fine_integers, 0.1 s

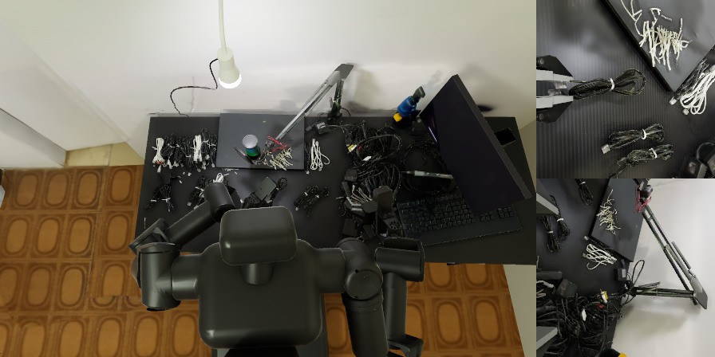R 256 -335 257, 79 20 -58, 26 -97 1, 107. L 285 -20 62, 33 -37 -87, -73 -68 0, 16. Camera -32 -32 1389, 29 0 -96, -4 -100 -1
25550,-33529,25713,-26832,-3590,-13763,10660,28546,-2007,6223,26097,-11402,6918,1621

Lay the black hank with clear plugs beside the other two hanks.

25550,-33529,25713,-26832,-3590,-13763,10660,29768,-7716,5877,25722,-12043,6799,0
